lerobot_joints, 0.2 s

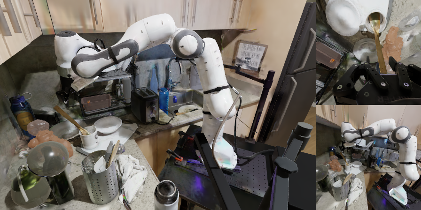R joints 25 20 5 -89 -17 124 29, 663 306 452, 31 -8 -95, -8 99 -11, 54. Camera -67 775 818, 40 -79 -46, -89 -45 0
{"j1.pos": 24.5, "j2.pos": 20.2, "j3.pos": 4.5, "j4.pos": -89.4, "j5.pos": -17.1, "j6.pos": 123.9, "j7.pos": 29.3, "grip.pos": 62}

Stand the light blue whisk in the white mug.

{"j1.pos": 24.3, "j2.pos": 11.9, "j3.pos": 5.9, "j4.pos": -95.4, "j5.pos": -15.8, "j6.pos": 122.7, "j7.pos": 26.3, "grip.pos": 62}
